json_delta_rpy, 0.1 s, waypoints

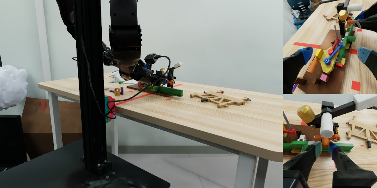R 319 -87 68, 93 -15 -32, -11 -98 13, 12. L 351 51 95, 35 -88 -31, -93 -28 -24, 94. Camera -400 -547 230, 75 61 -25, 63 -77 0

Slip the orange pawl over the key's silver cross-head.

{"right": {"position": {"x": -1.2, "y": 1.4, "z": -8.8}, "rotation": {"roll": -13.0, "pitch": 1.5, "yaw": -0.6}, "grip": 0.00}, "left": {"position": {"x": 0.0, "y": 0.1, "z": 0.0}, "rotation": {"roll": -0.2, "pitch": 0.4, "yaw": -0.4}}}
